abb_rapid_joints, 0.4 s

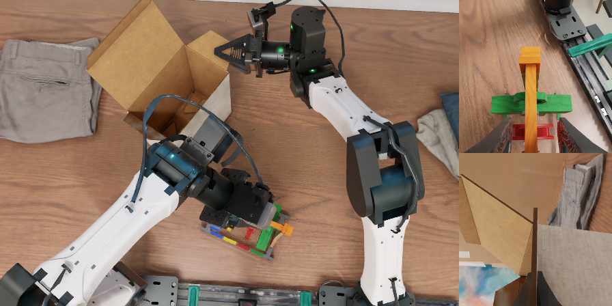R joints 21 133 96 21 -66 66, 482 87 208, 6 99 -11, 17 -12 -98, 3. L joints -35 79 61 -59 45 71, 153 2 198, -26 -67 -70, -93 36 1, 32. Camera 48 39 921, 29 2 -96, 6 -100 0
T_ROB_R: MoveAbsJ [20.6,132.8,96.4,21.2,-66.0,66.3], vmax, fine, tool0;
T_ROB_R: g_MoveTo 3.3;
T_ROB_L: MoveAbsJ [-34.8,79.2,61.0,-58.7,45.2,71.3], vmax, fine, tool0;
T_ROB_L: g_MoveTo 31.8;

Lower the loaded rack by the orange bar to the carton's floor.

T_ROB_R: g_MoveTo 0.0;
T_ROB_L: MoveAbsJ [-37.0,79.8,59.1,-54.1,43.7,66.9], vmax, fine, tool0;
T_ROB_L: g_MoveTo 31.5;
